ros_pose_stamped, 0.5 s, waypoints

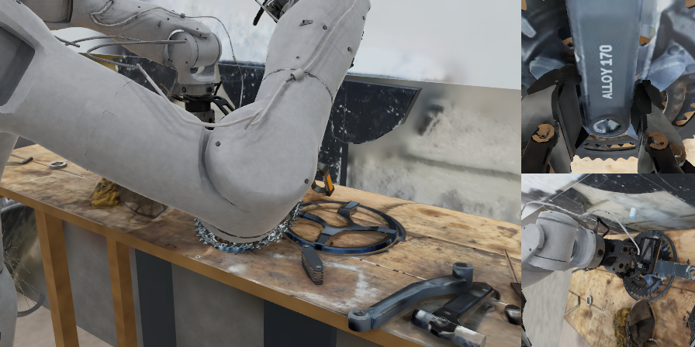R 548 -125 306, 53 80 -29, 32 -51 -80, 120. L 520 129 29, 0 -1 -100, -98 -17 0, 32. Camera -110 -767 360, 64 70 -32, 74 -67 0
right_pose: {position: {x: 0.5482, y: -0.1245, z: 0.3060}, orientation: {x: -0.804, y: 0.005, z: -0.326, w: 0.497}}
right_gripper: {position: 0.1199}
left_pose: {position: {x: 0.5203, y: 0.1290, z: 0.0294}, orientation: {x: 0.766, y: -0.643, z: 0.003, w: 0.002}}
left_gripper: {position: 0.0321}

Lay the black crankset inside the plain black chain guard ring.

right_gripper: {position: 0.1202}
left_pose: {position: {x: 0.5215, y: 0.1285, z: 0.0286}, orientation: {x: 0.766, y: -0.643, z: 0.006, w: 0.002}}
left_gripper: {position: 0.0725}
